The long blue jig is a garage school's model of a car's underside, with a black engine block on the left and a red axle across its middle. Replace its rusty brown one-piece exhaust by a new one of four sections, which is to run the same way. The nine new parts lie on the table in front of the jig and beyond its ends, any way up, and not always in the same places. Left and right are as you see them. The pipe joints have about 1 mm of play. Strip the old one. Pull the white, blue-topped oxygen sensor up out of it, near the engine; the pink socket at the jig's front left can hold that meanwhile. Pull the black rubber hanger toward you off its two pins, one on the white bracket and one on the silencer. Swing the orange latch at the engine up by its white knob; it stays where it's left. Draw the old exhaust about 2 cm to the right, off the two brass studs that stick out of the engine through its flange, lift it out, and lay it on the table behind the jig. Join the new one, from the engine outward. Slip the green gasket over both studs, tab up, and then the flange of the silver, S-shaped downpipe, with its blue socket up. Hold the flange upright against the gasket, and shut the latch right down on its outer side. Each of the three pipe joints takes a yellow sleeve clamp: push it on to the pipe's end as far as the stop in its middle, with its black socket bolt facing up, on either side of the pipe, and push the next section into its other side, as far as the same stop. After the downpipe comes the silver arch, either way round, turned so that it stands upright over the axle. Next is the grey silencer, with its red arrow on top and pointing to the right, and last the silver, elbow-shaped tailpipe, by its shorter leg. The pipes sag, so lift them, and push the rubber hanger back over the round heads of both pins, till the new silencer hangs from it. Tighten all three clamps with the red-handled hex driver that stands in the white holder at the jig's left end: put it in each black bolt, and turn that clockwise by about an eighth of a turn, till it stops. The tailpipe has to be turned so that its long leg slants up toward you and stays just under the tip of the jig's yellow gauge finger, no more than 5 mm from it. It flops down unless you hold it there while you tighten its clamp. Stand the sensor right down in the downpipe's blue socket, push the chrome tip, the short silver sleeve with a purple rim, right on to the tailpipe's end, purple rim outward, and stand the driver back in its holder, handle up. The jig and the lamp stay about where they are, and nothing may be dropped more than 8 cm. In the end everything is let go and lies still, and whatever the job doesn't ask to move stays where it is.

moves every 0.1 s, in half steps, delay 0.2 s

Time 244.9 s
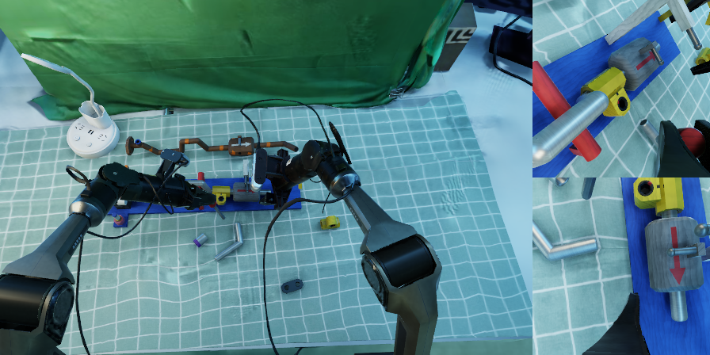C564 R503708340454588510513496599065 L473697334570570514566444449017

R516508457524554502500 L500470517502458560490
R517510466528554512500 L500474520510450555490
R516512474531554519500 L499476523519444550490
R516514488531552529494 L499482526528440542490
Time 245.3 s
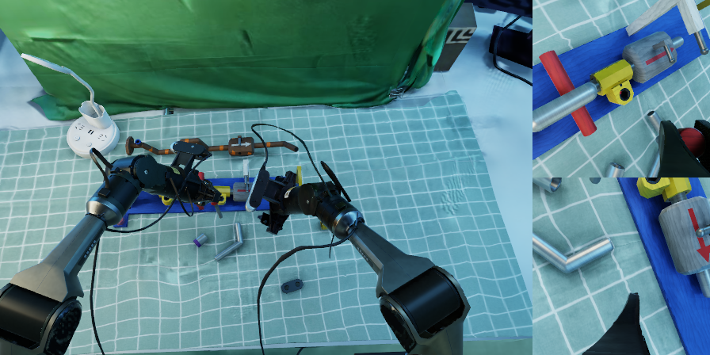C564 R504709331460586533541484590065 L475693333540590520588469463017

R513516498530550538494 L500484527536440536490
R513518515525546546480 L503486528544444527490
R514520527522544555482 L505488528548448522490
R507522537517536562473 L506498525548458515490
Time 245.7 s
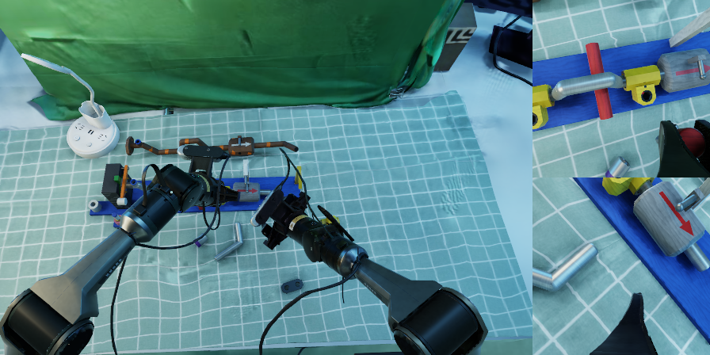C564 R508711330462571559568479570052 L475691334508591541599496490017

R510532545512532561481 L506504525545466512490
R511534549506528560478 L505510521536478509490
R508532549505522558485 L507510517531486505490
R506530543503516549488 L506508515522492504490
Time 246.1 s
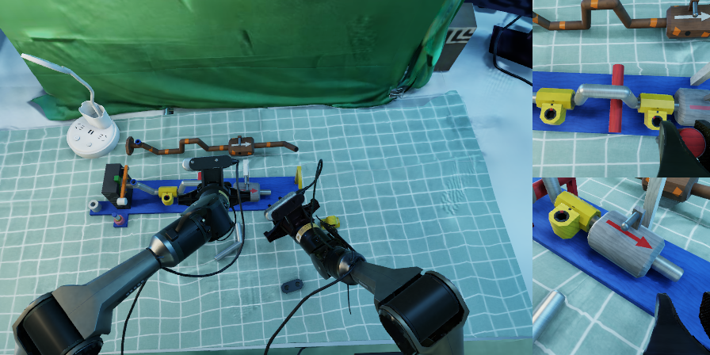C564 R510714338455551574585498553019 L476690336490579561599504511017

R504528536502512543494 L507506513516496501490
R499520530501508532500 L507506513508500501490
R497514527500504524500 L507506510
R497510520502502516496 L506506508
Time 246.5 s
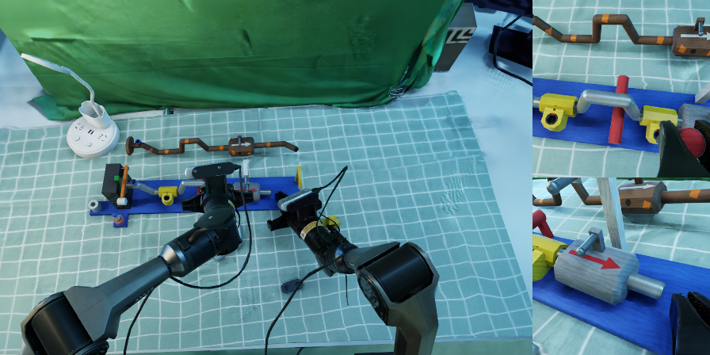C564 R511718346452537579588520544004 L475690337486573567599504516017

R497510512500500510500 L506506508
R496510505499500506500 L507506507
R497510502 L505504506
R497510500 L503502505
